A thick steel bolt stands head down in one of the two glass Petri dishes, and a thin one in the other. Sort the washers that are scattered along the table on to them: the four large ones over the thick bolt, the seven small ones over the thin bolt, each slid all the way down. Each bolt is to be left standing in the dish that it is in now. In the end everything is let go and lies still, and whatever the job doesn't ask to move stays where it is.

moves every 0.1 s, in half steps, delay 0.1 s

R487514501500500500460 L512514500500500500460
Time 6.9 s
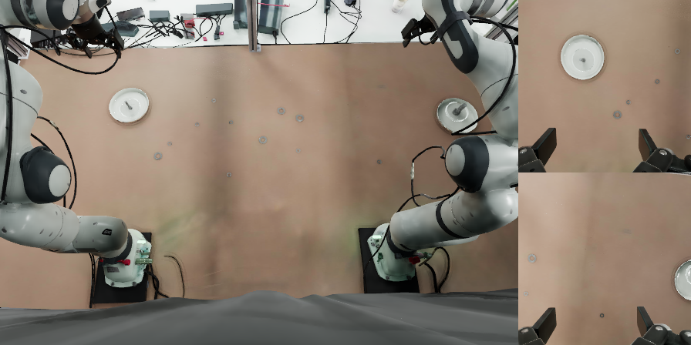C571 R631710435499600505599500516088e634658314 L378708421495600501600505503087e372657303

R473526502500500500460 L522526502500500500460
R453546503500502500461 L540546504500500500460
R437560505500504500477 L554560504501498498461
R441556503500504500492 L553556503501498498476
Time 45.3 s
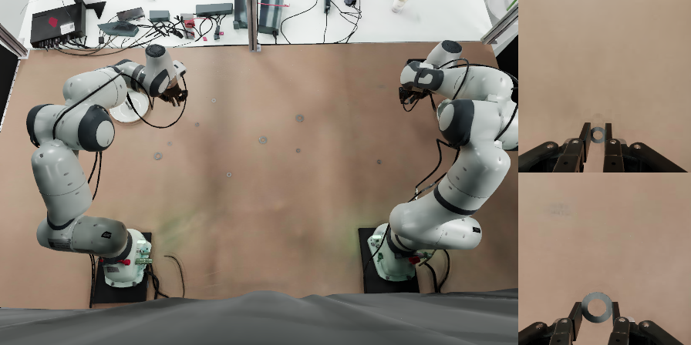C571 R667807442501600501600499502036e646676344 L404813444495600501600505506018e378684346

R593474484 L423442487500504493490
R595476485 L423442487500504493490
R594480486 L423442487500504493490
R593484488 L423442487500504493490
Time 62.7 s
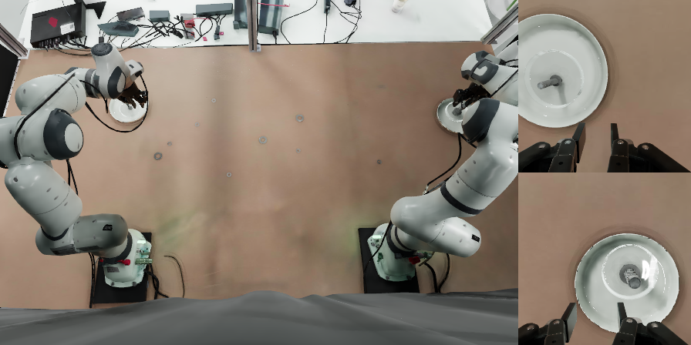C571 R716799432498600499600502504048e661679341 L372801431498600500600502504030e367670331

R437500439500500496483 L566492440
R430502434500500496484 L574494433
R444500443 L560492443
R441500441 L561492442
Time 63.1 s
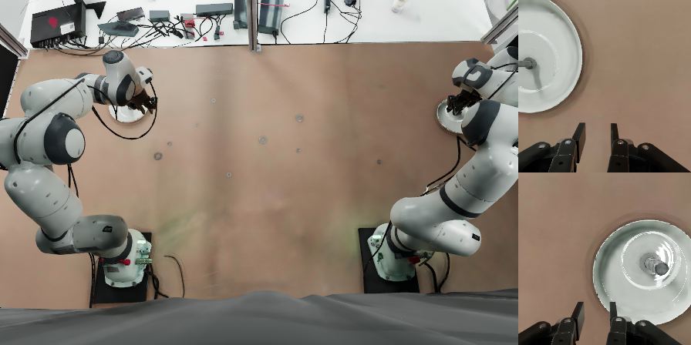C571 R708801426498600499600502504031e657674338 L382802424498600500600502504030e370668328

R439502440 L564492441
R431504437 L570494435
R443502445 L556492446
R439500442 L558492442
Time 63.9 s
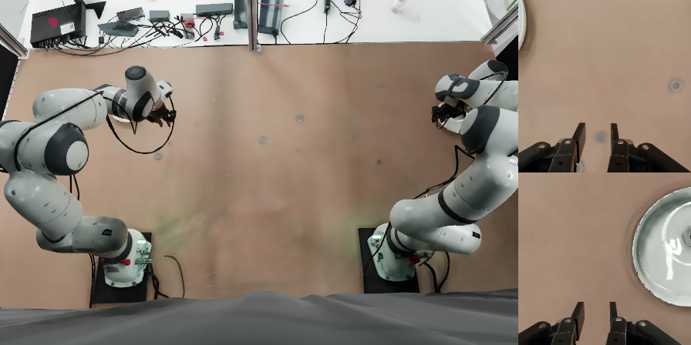C571 R693804416498600499600502503031e651668331 L400805411499600499600501504030e375665323

R437498443 L557492444
R431500437 L565494439
R445500446 L551492450
R441500443 L555492447
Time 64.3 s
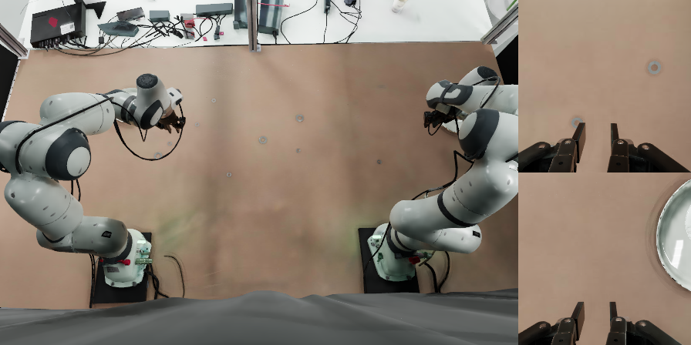C571 R684806411498600499600502503031e648665328 L410807405499600499600501504030e378664321

R439500442 L556494446
R432502440 L564494441
R443498447 L551492450
R440498445 L552492448
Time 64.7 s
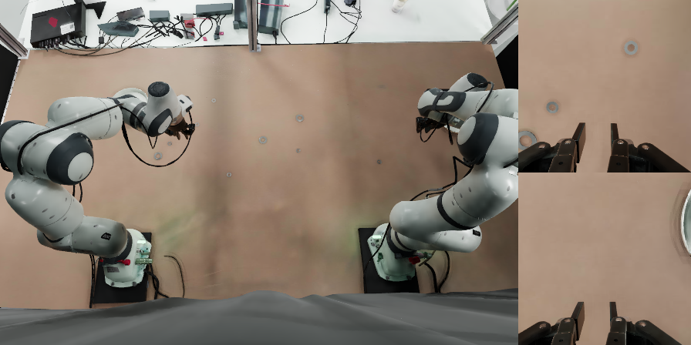C571 R676808406498600499600502502031e646663324 L420809398499600499600501504030e380664320

R438498444 L555492447
R432500440 L563494443
R443498447 L549492453
R443498445502496497500 L553494451
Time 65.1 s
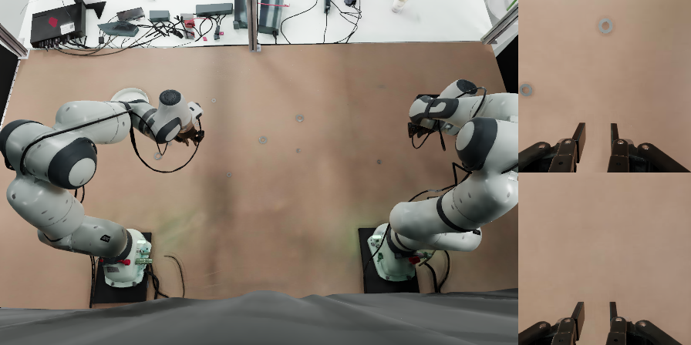C571 R667810400498600498600502502031e643661321 L431810390499600499600501504030e383664319

R441498443502496497500 L556496450
R434500439 L563498445
R443498447 L551498454
R441498448503498495500 L556500453
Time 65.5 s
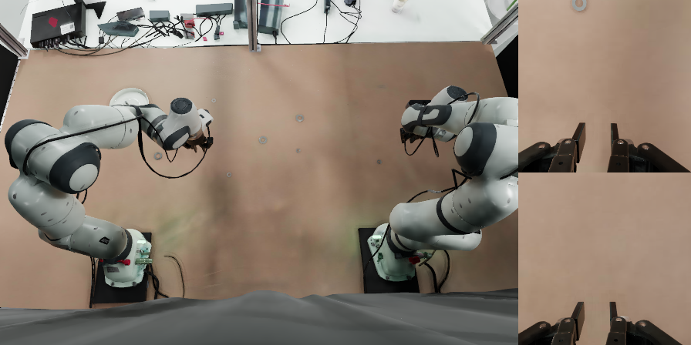C571 R660811395498600498600502503031e641660318 L439811384499600500600501504030e386664318

R437498446503498495500 L559504452
R433500441503498495500 L568508449
R445498448503496495500 L556508457
R446500447503496495500 L561514456
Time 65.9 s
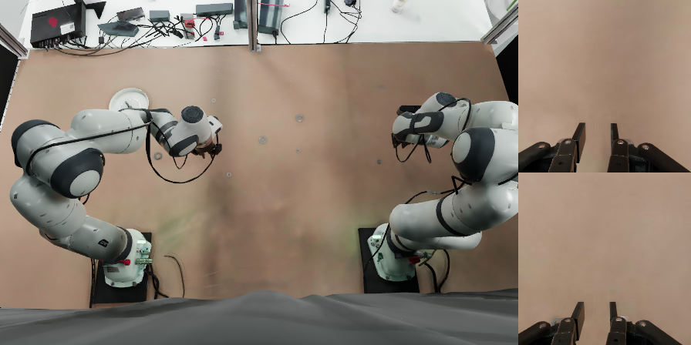C571 R651813390498600498600502502031e639659316 L448811377498600500600502504030e389664316

R446502447503496495500 L566518456
R441506443503498495500 L572522454
R451504450503496495500 L563520464
R458506454503496495500 L560522469
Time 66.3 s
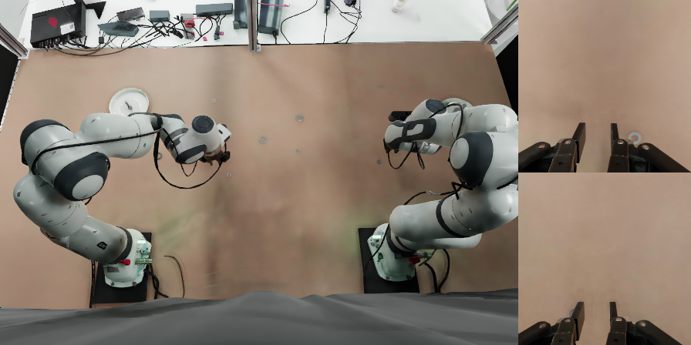C571 R643815385498600498600502502031e637659314 L456813369498600501600502504030e392665316

R466506460505496496500 L553524477
R470506465505496496500 L550526482
R474506467 L546524484
R477506469 L540522485
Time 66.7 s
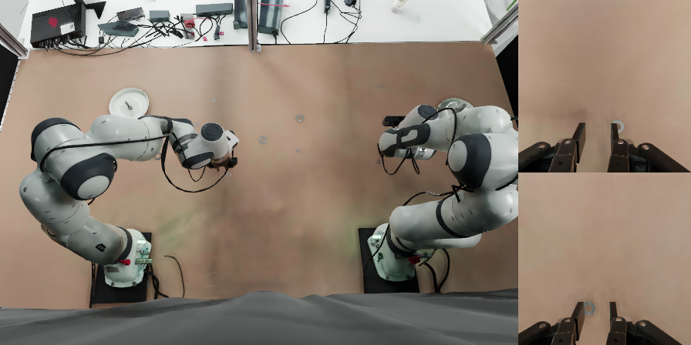C571 R638817381499600498600501503031e636658314 L463816364498600501600502504030e395667318

R483502475 L530516493
R488506478 L522516500
R490508482 L517518504
R490512482 L514520504
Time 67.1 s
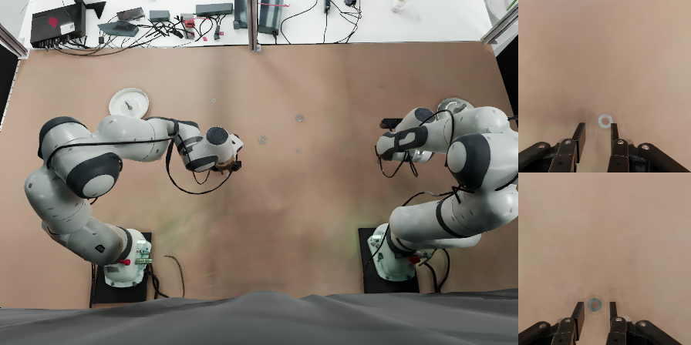C571 R636818380499600499600501503031e635658314 L466818362498600500600502504030e397668319

R490516482 L514522504
R489518481 L514524504
R490518482 L514522504
R489516484 L513516506
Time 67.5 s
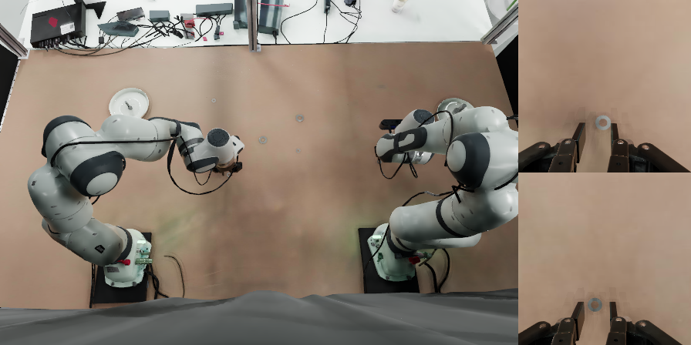C571 R636819379499600499600501502031e635659315 L467821362498600500600502504030e399670321

R491512485 L510510506
R491508485 L509504508
R491506487 L509502508
R491504487 L507502507
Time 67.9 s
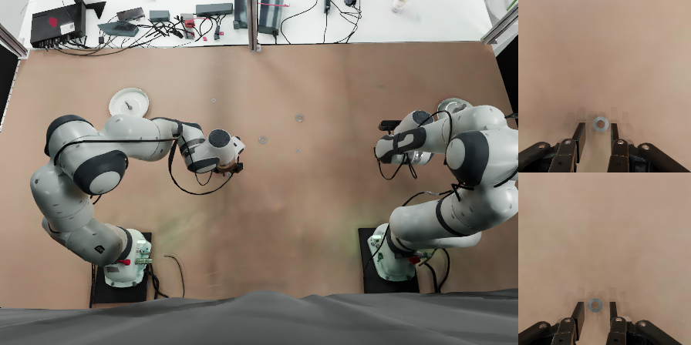C571 R636820379499600499600501502031e635659317 L468821362499600500600501504030e400670322

R491504487 L505504503
R491504487
R495502490
R499500494
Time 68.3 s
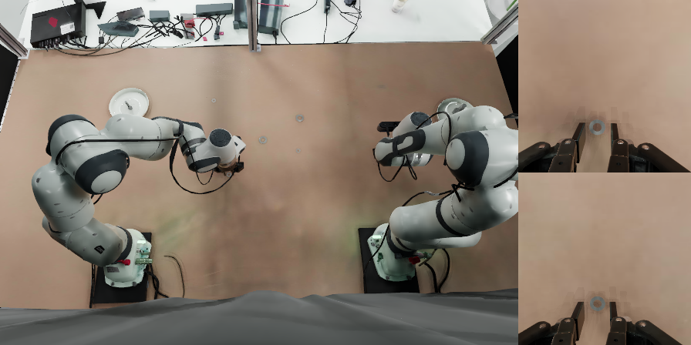C571 R635821377500600499600500504031e635659317 L469822363499600500600501504030e400671322

hold
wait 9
R502502504
R503508507
R504510505
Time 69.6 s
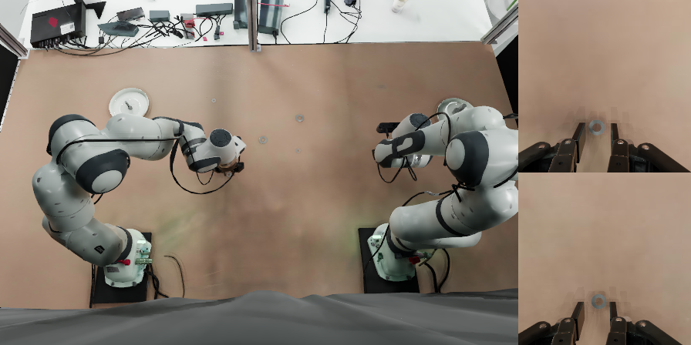C571 R635821377500600500600500504031e635659317 L469822363499600500600501504030e400671323

R502514504
R503516502
R503520502
R504522500
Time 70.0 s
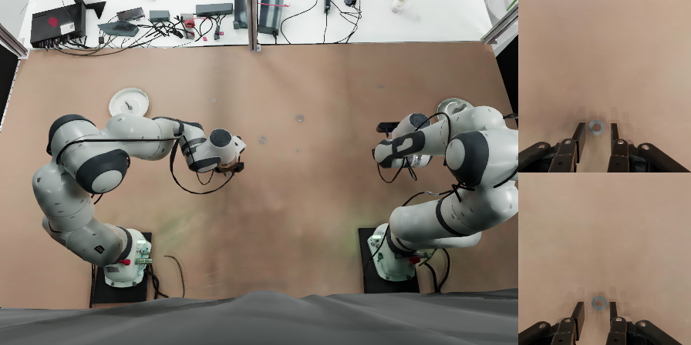C571 R635821378500600501600500504031e635659317 L469822363499600500600501504030e400671323

R503522499
R503522499
R503522499
R502520501
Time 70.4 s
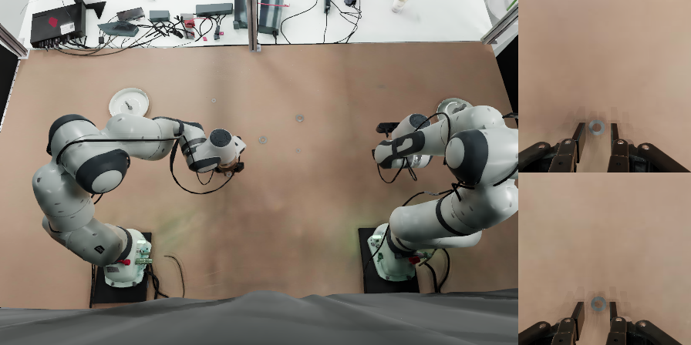C571 R635822378500600501600500504031e635660318 L469822363499600500600501504030e400671323

R502520501
R502518501
R503518502
R503518502
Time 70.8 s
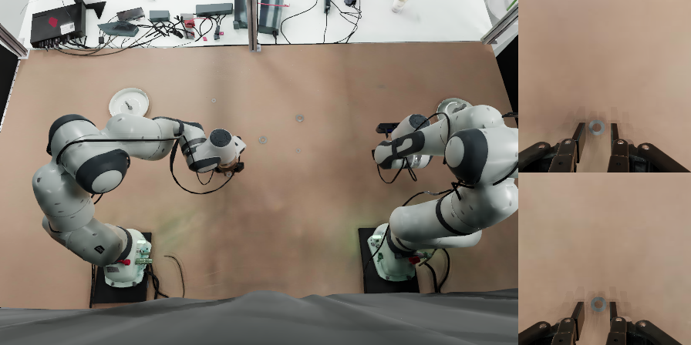C571 R635822377500600500600500504031e635660318 L469822363499600500600501504030e400671323

R503518502
R501516503
R500512504
R500506504
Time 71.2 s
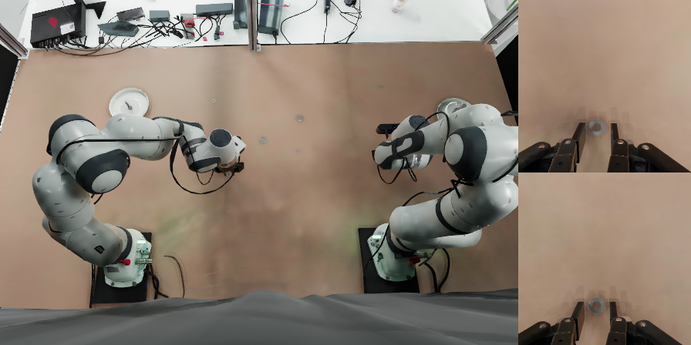C571 R635824377500600500600500504031e636661320 L469822363499600500600501504030e400671323

hold
hold
R498496499
R499496497
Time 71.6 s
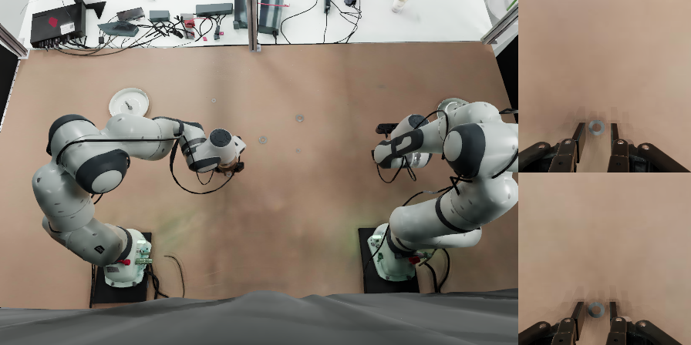C571 R635825378500600499600500504031e636661322 L469822363499600500600501504030e400671322

R499496497
R499496497
R499496497
R499496497
R499496497
R499496497
R499496497
R499498497
hold
hold
hold
R499500497
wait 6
R500498500 L500504500
R500496500 L500510500
R500496500 L500514500
R500496500 L500516500
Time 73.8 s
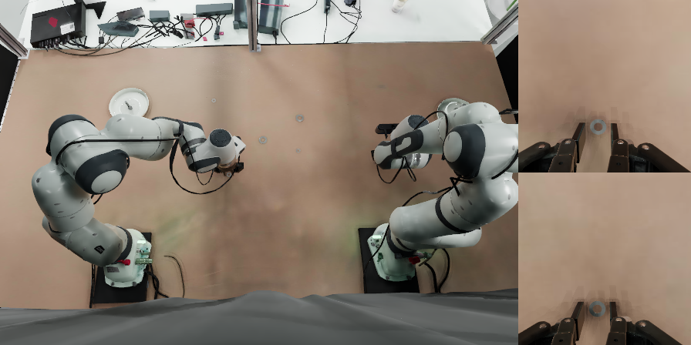C571 R635825378500600500600500504031e636661321 L468822362498600500600502504030e400671322

R501498498499500502469 L502516501
R501498498497500501469 L505516503
R501498498497500501470 L508516503
R501498498497500501486 L508518503
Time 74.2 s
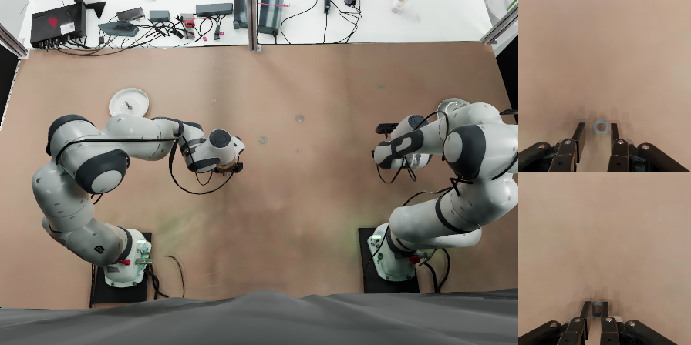C571 R635824378500600500600500504000e636661321 L467823362497600500600503504030e400671322

L509518501
L511520502
L511520502
L511522502
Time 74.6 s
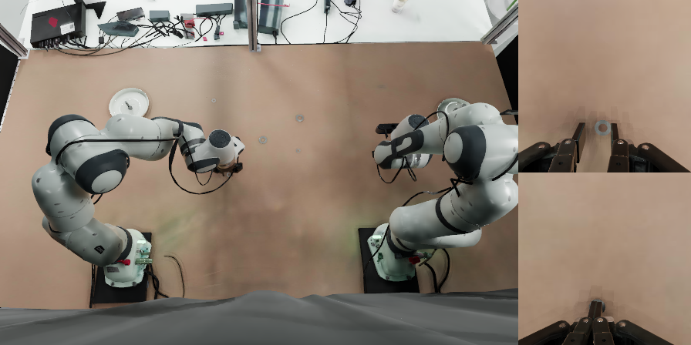C571 R635824377500600499600500504000e636661321 L467823362497600500600503504030e400671322

L512522500
L513524501
L513524501
L513522501
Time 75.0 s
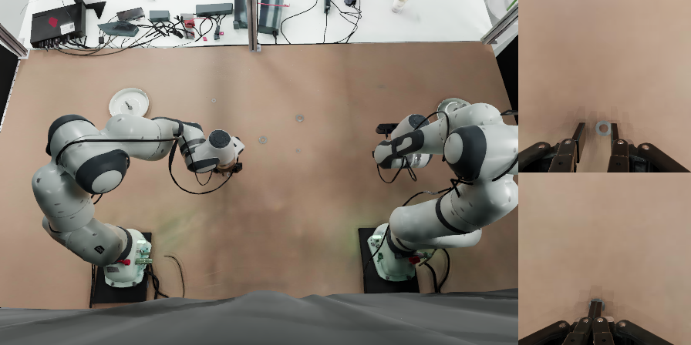C571 R635824377500600499600500504000e636661320 L467823362497600501600503504030e400671322

L513522501
L513522501
L512522500
L511518502
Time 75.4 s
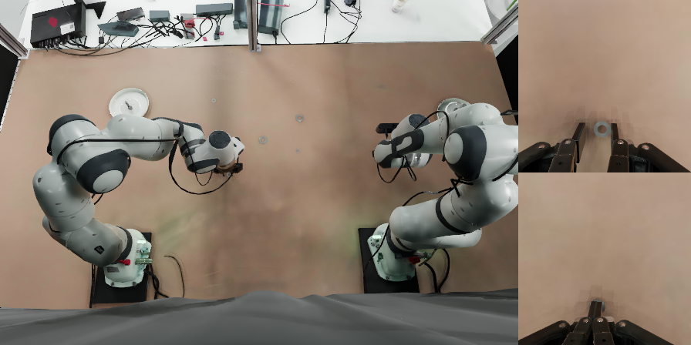C571 R635824378500600499600500504000e636661320 L467824362498600501600502504030e400671323

L510510504
L508502505
R500500500 L500500500
hold
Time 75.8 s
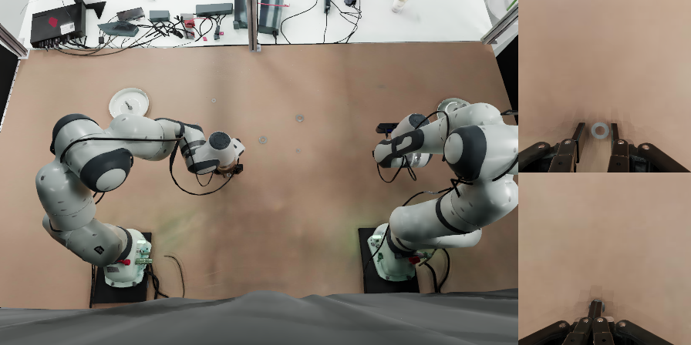C571 R635824378500600499600500504000e636661320 L468826362498600500600502504031e401672324

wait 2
R500500500500500500531
R500500500500500500531
R500500500500500500530
R500500500500500500517
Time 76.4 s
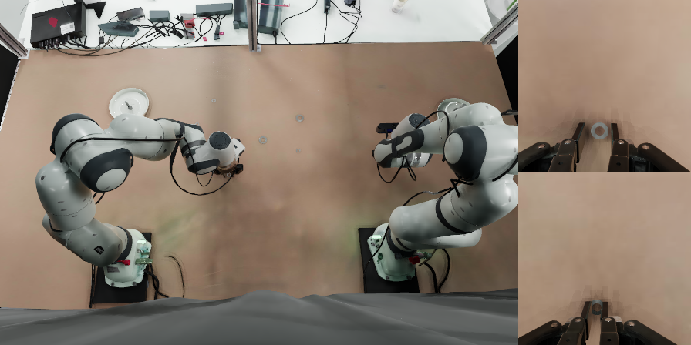C571 R635824378500600499600500504026e636661320 L468826362498600500600502504031e401673324

R500500500500500500505
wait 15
R500502500
R498506499
R498508499
R498510499
R498512499
R498512499
R498514499
R498514499
R498516499
R498516499
R500514500
R499514502
R499514502
R501512503
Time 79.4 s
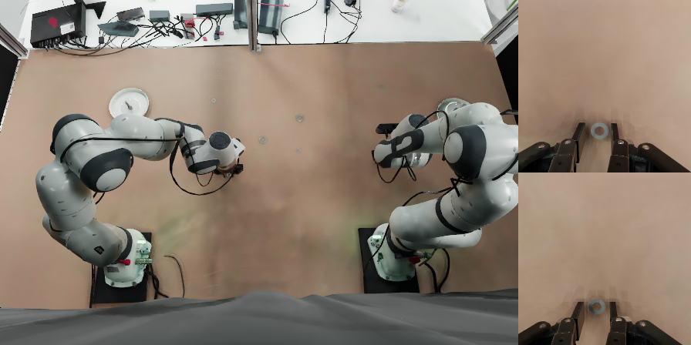C571 R635824377500600499600500504031e636661321 L468826362498600500600501504031e401673324

R501510503
R501506503
hold
hold
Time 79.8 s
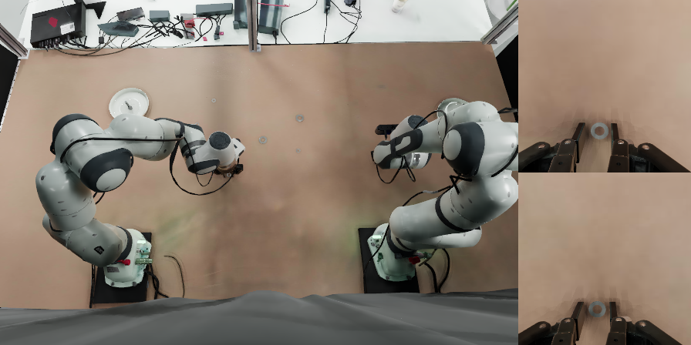C571 R635826377499600499600501504031e636662323 L468826362498600500600501504031e401673324

hold
hold
hold
hold
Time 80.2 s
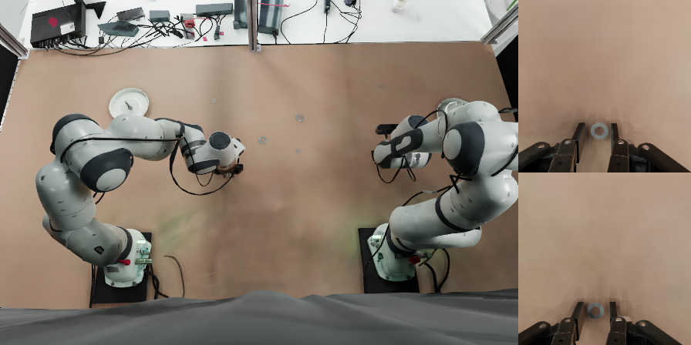C571 R635826378500600499600500504031e636662323 L468826362498600500600501504031e401673324

hold
hold
hold
hold
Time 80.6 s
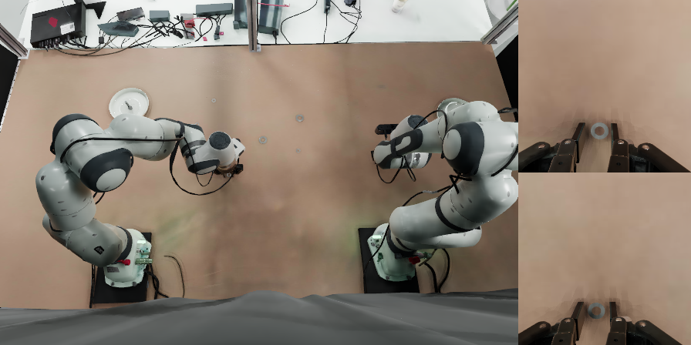C571 R635826378500600499600500505031e636662323 L468826362498600500600501504031e401673324

hold
hold
hold
R500500500
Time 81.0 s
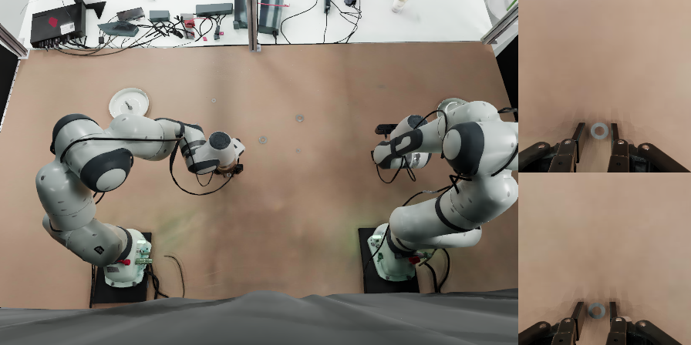C571 R635826378500600499600500504031e636662323 L468826362498600500600501504031e401673324

hold
R500502500
hold
R500504500
R500504500
R500504500
R500504500
R498504499
R498504499
R498504499
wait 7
R501502498
hold
R501500498500500500495
R501500498500500500495
R501500498500500500495
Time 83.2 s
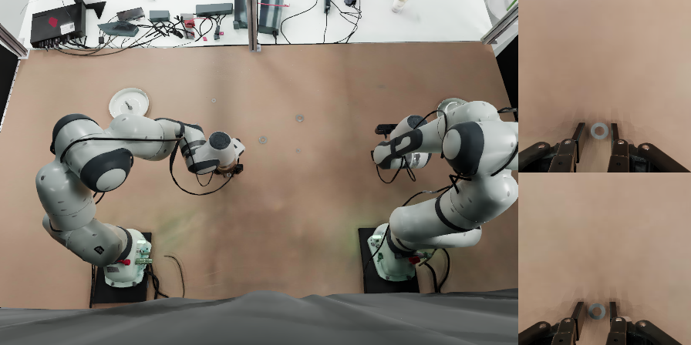C571 R635826378500600499600500504029e636662323 L468826362498600500600501504031e401673324

R502502497
R502502497
R502502497
R502502497
R502502497
R502502497
R502502497
R502502497500500500494
R502500497500500500494
R502500497500500500474
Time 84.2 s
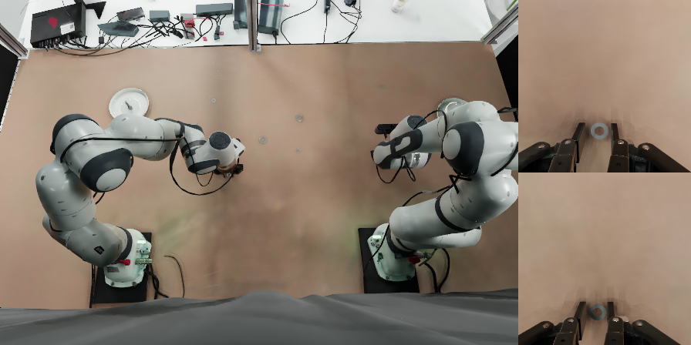C571 R635826378500600500600500505023e636662323 L468826362498600500600501504031e401673324

R502496494497500501480
R502494494497500501481
R503492492497500501481
R503492492
R503492492
R503492492
R503492492
R503492492
R503494492
R503492492
R503492492
R503494492
R503492492
R503492492
R503494492
R503492492
R503492492
R503494492 L498502499
R503494492
R503492492 L498504499
R503492492
R503492492
R503494492
R503492492
R503494492
R503494492
R503492492
R503492492
R503492492
R503494492
R503494492
R503492492
R503492492
R503484492 L498502499500500500495
R503474492 L498500499500500500495
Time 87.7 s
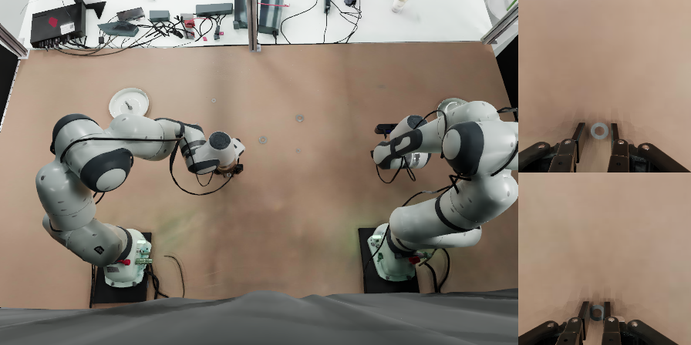C571 R635826378500600500600500505019e636662323 L468826362498600500600501504031e401673324

R495458492 L498500499500500500490
R487440494 L499500497500500500494
R461428501 L499500497500500500474
R438420508 L499500497500500500479
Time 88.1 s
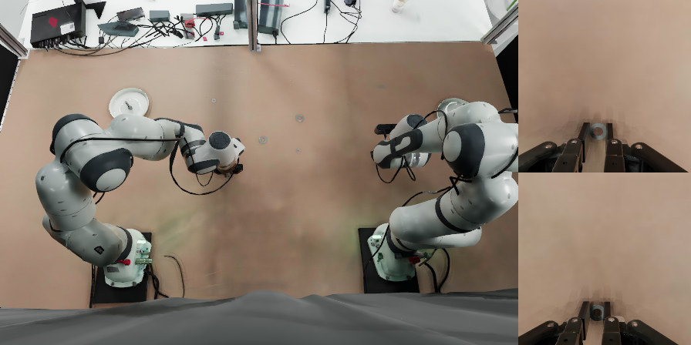C571 R633824377500600497600500505019e635661320 L468826362499600500600501504020e401672324

R415428510 L499500497500500500481
R400442508 L499500497500500500482
R413456506 L499500497500500500482
R413466506 L499490497500500500482
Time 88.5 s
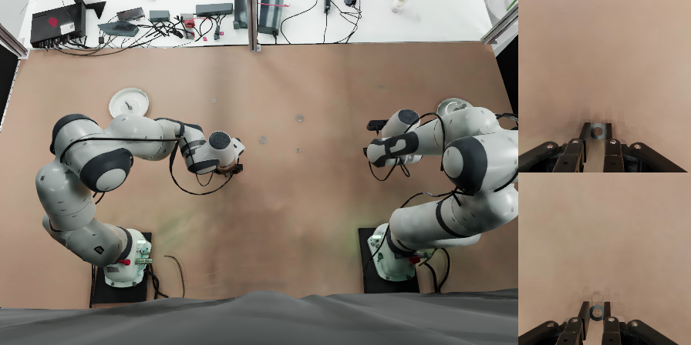C571 R621818378500600498600500506019e632658314 L468826362499600500600501504019e401672324

R413472511 L499478497
R424474511 L499474497
R416476513 L487456506
R410480514 L475436513
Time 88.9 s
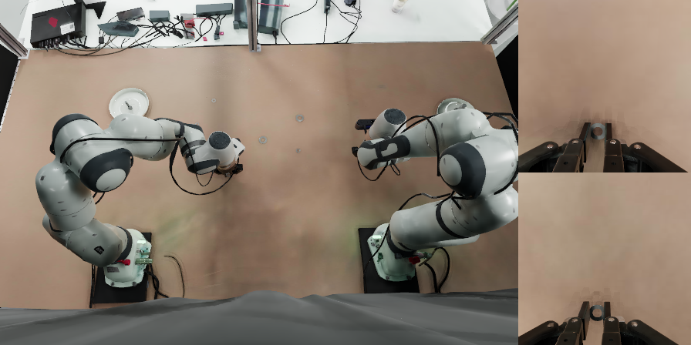C571 R610817378500600499600500505019e629658313 L468825362499600501600501504018e401672323

R420482513 L470430517
R419486512 L448428526
R420488513 L429432533
R419490515 L420440537
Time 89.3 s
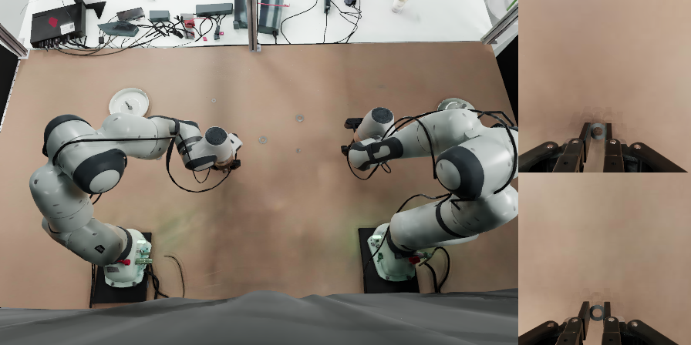C571 R599815379499600499600501504019e626659314 L463820367499600502600501505018e397669322

R417490516 L412448541
R415490514 L412454541
R415490514 L413460539496504500490
R415490514 L415462541496504500490
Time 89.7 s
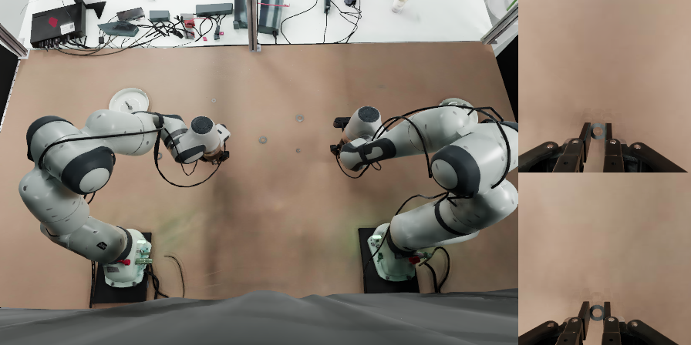C571 R587815380499600499600501504019e624660317 L451817375499600502600501506018e391667320

R414490516501500498490 L414462542
R414490516 L415462543
R414490516 L414462545
R414490516 L412462546
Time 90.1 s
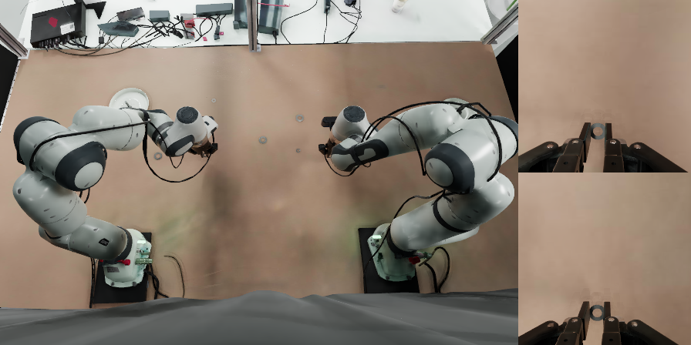C571 R575816381499600500600501504019e621662320 L439815383499600501600501505018e387665320

R414488516 L413462544
R414488516 L413462544
R414488516 L415462543
R414488516 L417462544
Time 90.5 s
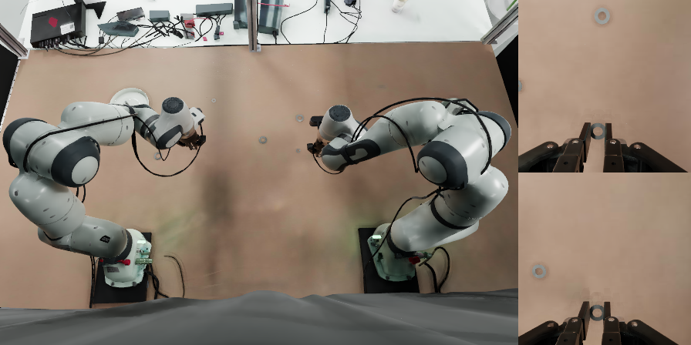C571 R565816382499600500600501504019e618664323 L428814390499600502600501505018e383665321

R412488515 L419462545
R411486517 L421462549
R411486517 L423462550
R411486517 L423462553
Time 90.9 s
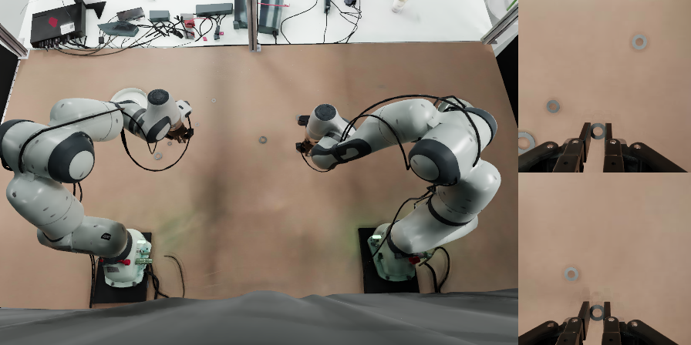C571 R554816382499600500600501504019e614666327 L415813398498600502600502505018e380665321

R411486517 L425464554495504497490
R411486517 L425466554495504497490
R411486517 L427468555495504497490
R411486517 L428472556495502497490
